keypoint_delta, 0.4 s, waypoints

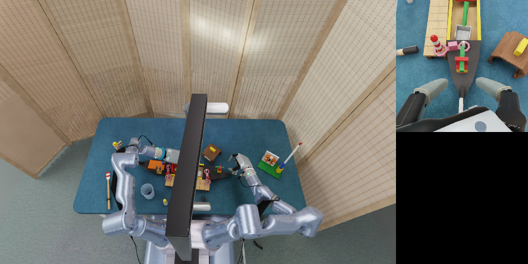R 201 1154 538, -65 75 5, 10 3 99, 37, tips 3 70 132, 5 129 139, -7 87 84, -25 86 81, -44 91 80. L -134 1255 605, -15 96 22, 98 17 -9, 8, tips -1 77 133, 1 110 140, 11 83 87, 29 83 82, 48 89 80. Camera 1333, 1 83 55, 100 -2 0

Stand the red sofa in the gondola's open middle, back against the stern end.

R500500500499500496500500505t500501500i500499500 L500521500493499500508502499t500500500i500500500
